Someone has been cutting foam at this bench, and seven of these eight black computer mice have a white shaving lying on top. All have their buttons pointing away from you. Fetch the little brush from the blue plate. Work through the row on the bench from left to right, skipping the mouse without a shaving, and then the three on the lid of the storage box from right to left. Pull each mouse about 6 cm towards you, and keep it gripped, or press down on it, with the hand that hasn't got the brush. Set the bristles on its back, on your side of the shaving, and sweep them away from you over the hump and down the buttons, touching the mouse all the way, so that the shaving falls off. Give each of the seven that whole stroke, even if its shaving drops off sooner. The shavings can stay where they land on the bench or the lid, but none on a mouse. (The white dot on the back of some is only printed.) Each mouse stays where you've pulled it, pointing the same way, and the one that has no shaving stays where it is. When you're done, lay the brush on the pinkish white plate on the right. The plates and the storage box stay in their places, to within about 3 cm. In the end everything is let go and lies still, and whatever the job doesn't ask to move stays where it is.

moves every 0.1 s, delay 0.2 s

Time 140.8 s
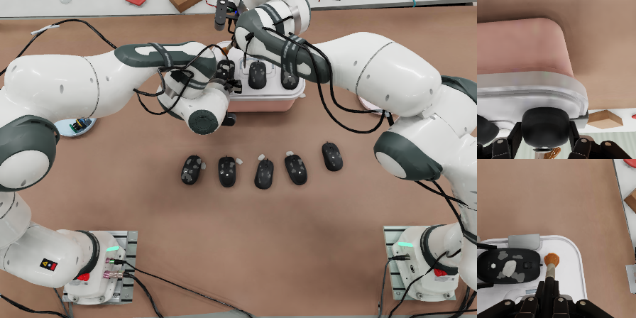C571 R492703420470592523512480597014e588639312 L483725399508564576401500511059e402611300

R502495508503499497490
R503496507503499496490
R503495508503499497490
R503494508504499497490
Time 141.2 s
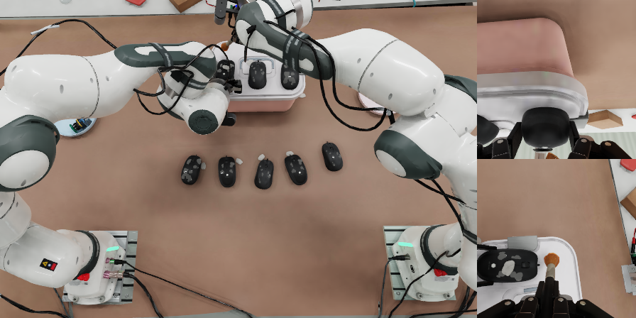C571 R492700420469592523512480597014e588639312 L483725399508564576401500511059e402611300

R503496508504500497490
R503499507503500496490
R503501506503500496490
R503502506503500496490
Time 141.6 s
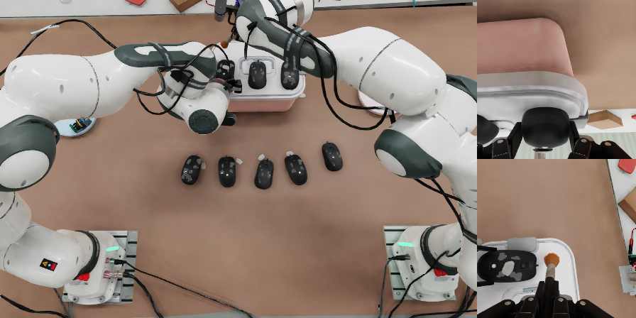C571 R492697421469592523511480597014e589639312 L483725399508565576401501510059e402611300

R503503507504500497490
R503504507503500497490
R502504506503500497490
R500502505
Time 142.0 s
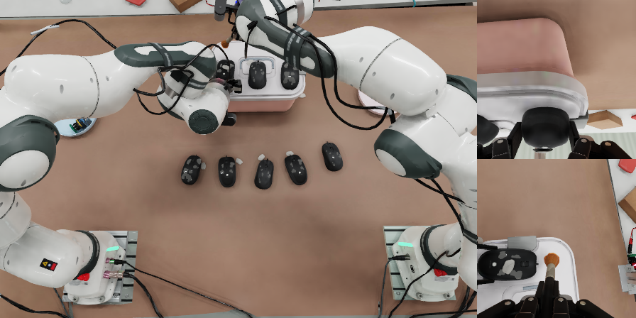C571 R493697421471593524511479597014e588639313 L483725399508565576401501510059e402611300

R499501503
hold
hold
hold
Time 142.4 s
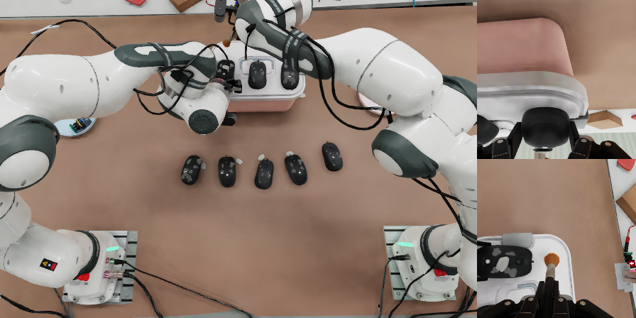C571 R493698422472593525510476597014e588640313 L483725399508565576401501510059e402611300

hold
hold
hold
hold
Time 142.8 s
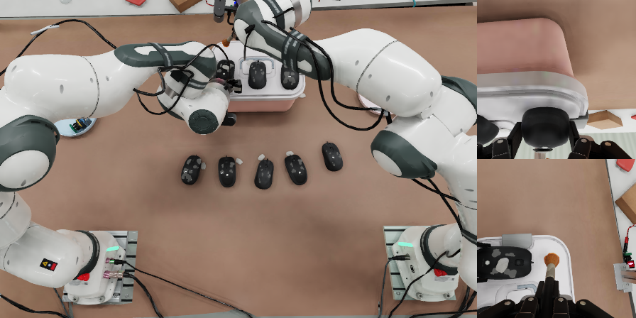C571 R492698422472593526510476597014e588641313 L483725399508565576401501510059e402611300

R500496493497500501490
R499492488495500501490
R498488477489500502490
R496483469484499503490
R493484462479499505490
R492486461476498507490
